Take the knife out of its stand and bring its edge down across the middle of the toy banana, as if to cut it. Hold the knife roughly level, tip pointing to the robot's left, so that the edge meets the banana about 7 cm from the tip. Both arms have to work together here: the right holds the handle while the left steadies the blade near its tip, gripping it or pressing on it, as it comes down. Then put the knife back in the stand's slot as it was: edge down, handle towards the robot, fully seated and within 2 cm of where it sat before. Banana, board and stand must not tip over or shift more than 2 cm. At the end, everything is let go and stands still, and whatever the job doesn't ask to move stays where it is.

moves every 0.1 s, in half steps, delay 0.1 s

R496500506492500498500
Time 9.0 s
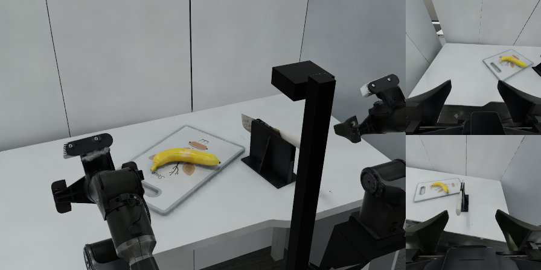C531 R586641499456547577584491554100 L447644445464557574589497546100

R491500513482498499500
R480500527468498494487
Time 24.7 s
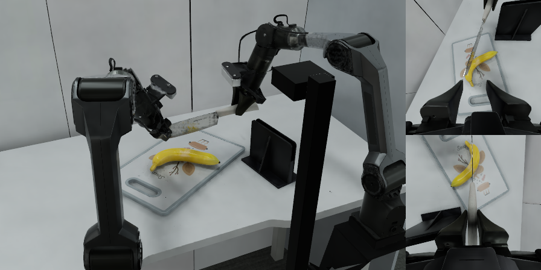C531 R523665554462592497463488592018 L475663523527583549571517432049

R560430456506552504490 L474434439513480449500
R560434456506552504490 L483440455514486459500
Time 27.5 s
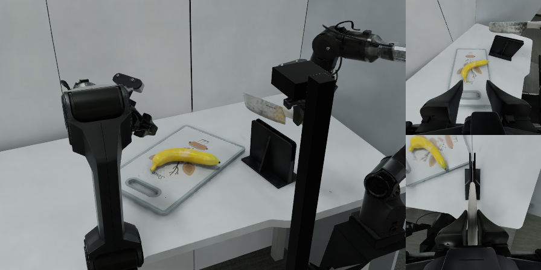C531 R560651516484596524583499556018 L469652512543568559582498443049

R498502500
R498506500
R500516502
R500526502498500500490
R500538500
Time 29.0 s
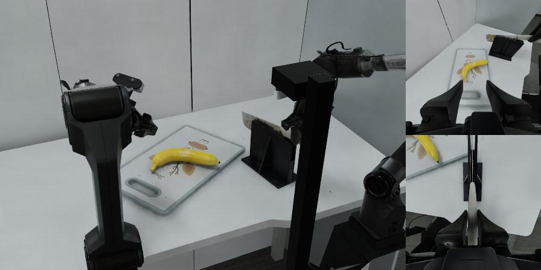C531 R560666517484596523582499557018 L469652512543568559582498443049

R502518496
R502516496
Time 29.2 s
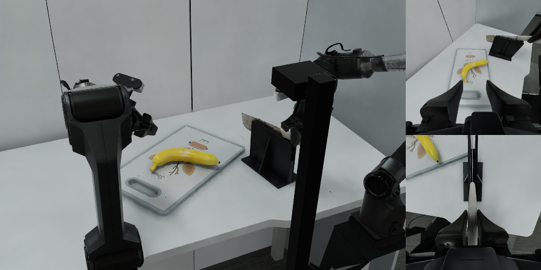C531 R560667517484596523582499557018 L469652512543568559582498443049

R502516496
R502514496
R502514496
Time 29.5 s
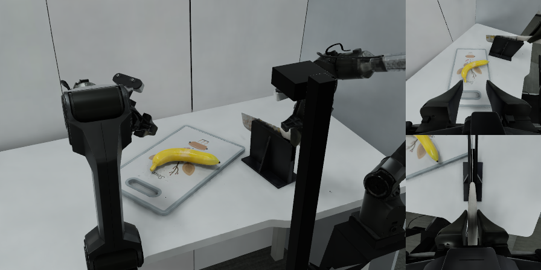C531 R560667517484596523582499557018 L469652512543568559582498443049

R502512496
R500508498
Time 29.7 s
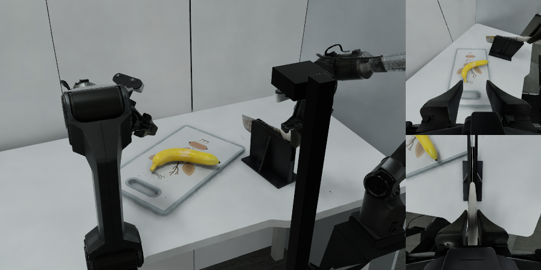C531 R560668517485596523582499557018 L469652512543568559582498443049

R500504498
R502504498
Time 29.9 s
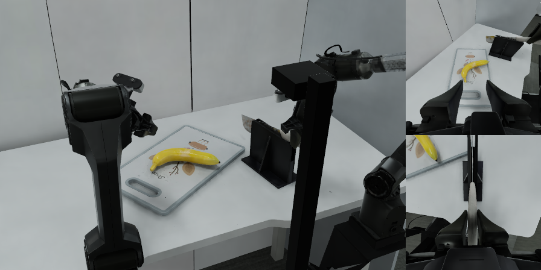C531 R560668517484596523582500557018 L469652512543568559582498443049

R502502496
R502502498
R502502498
R502502498
R502502498
R502502498
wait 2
R502502498500500498526
R502502498500500498526
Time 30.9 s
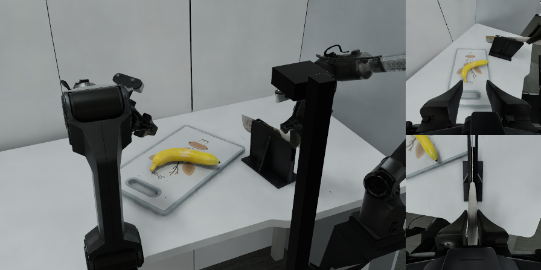C531 R560668517485596523582500557020 L469652512543568559582498443049

R500500500500500500521
hold
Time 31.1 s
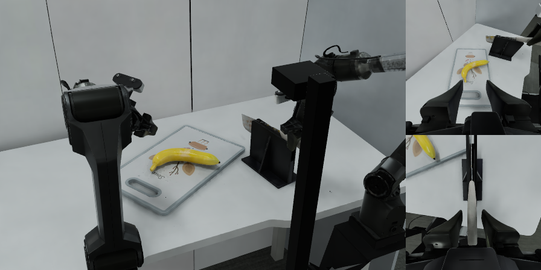C531 R560669517486597522583500556041 L469652512543568559582498443049

hold
hold
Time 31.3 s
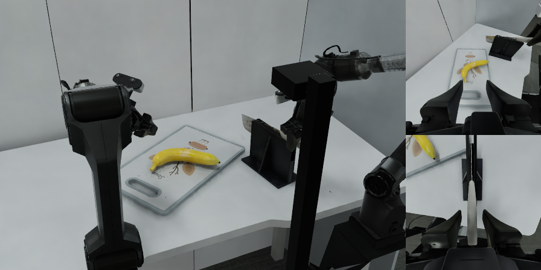C531 R560669517486597522583500556043 L469652512543568559582498443049

hold
R502476498506498504505
R506456494508498506505
R509426487512500507510
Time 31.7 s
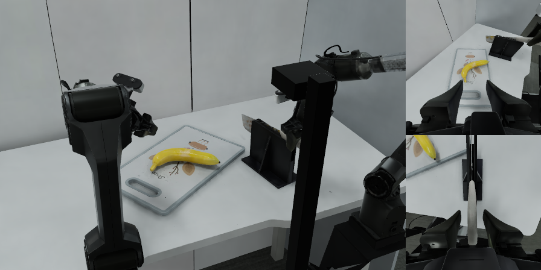C531 R561668516485596522583500556046 L469652512543568559582498443049

R511402485517500509508
R509406487517500509508
